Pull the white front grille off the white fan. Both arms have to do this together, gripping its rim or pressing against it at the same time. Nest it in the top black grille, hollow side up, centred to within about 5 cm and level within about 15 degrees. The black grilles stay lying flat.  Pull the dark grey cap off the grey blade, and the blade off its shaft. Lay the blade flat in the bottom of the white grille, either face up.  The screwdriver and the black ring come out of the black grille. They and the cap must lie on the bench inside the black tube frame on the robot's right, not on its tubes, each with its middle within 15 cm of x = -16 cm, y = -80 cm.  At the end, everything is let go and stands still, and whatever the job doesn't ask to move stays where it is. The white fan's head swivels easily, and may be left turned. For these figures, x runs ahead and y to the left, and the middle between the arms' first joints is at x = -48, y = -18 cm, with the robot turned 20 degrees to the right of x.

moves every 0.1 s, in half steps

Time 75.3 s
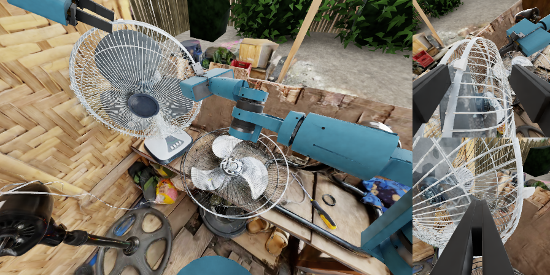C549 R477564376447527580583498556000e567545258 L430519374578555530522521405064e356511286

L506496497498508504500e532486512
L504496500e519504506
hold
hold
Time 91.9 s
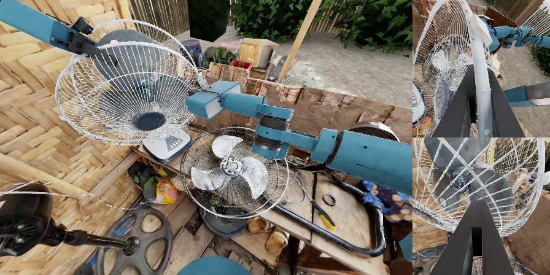C549 R477568361432525569571500570000e586551257 L438534342585551487518448416004e367531287

R503506490 L504504481486500498500
R505506489 L504506481
R504506485500498500500 L505508477502502500500
R503506490 L504508481
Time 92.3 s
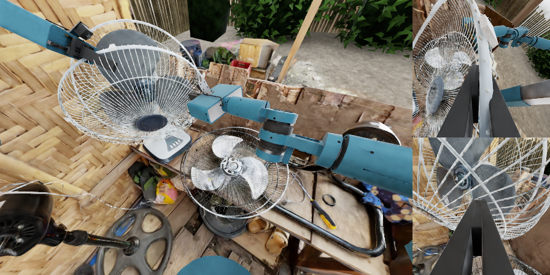C549 R478570358431525568570499571000e588552257 L438535339586550486518446418002e366534285

R504502485500496502500 L504504481
R505500477500494502500 L505502475
R507502475500494502500 L505500471
R507500473500494502500e519520488 L505500471
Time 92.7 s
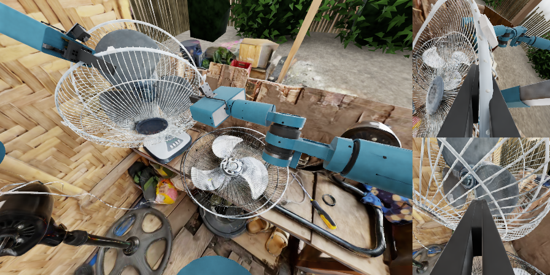C549 R479570353428524565567500574000e593554256 L439535334586549486518446418002e365539284

R505500477e515518488 L503502477
R503494477500496502540 L504496481
R505488477502494502540 L504490481
R508486479502496502540 L504488481
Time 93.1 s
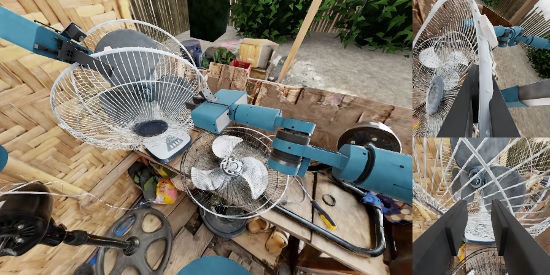C549 R479569347425523562563500577033e597556254 L441533330586549486518446417002e365541282

R508486479502496504540 L504488483
R508486479502496504532 L504488483
R508486479502496502516 L504488483
R505486477500496502500 L502488482
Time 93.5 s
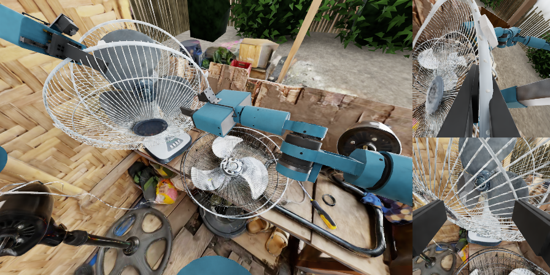C549 R480566342422520560561500579071e601557253 L441530326586549487517447417002e364542282

R508486479500496504500 L502488482
R505492487 L503494490
R505492489502498502500 L503494492
R504488485 L503490488
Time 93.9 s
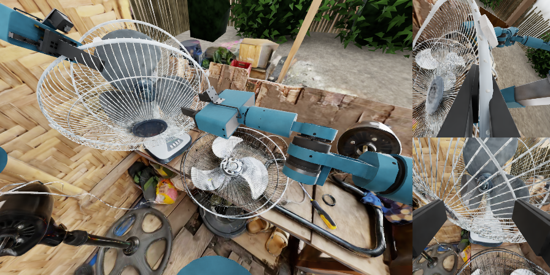C549 R481564339421518559560500580071e604558252 L442528323586549487517447417002e364542282

R504490485500498502500 L503490488
R503490488 L501492488
R505492489502498502500 L501492490
R503490490 L503494492
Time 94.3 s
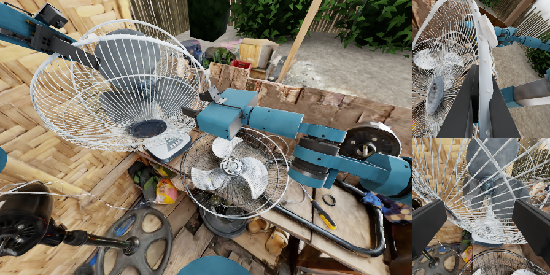C549 R482562336420517558559500581071e606558251 L442526321586548486517447417002e363542282

R503492492 L501494492
R503492490500498500500 L501496492
R503494492 L501496494
R501494494500498502500e499512492 L501496494
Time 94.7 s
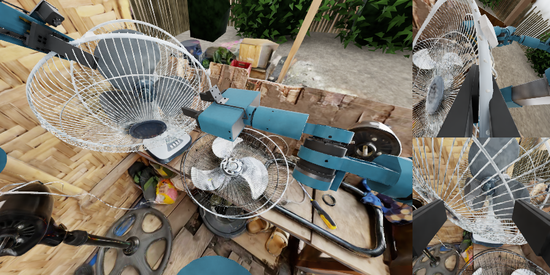C549 R483560335419516557558500582071e608558251 L443525319586548486517447417002e363542282

R501494494e497516490 L501496494
R501494494 L502496496
R499496494 L502496496
R501496494502498502500 L500498496
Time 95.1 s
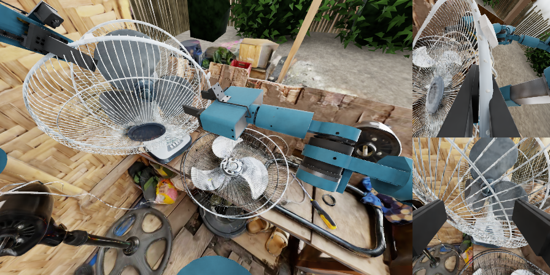C549 R484559334419515557557500582071e608559250 L443525318586549485517446418002e363542281

R501498494 L500498496
R502500496
R500498496 L502498498
R500496496 L502498498
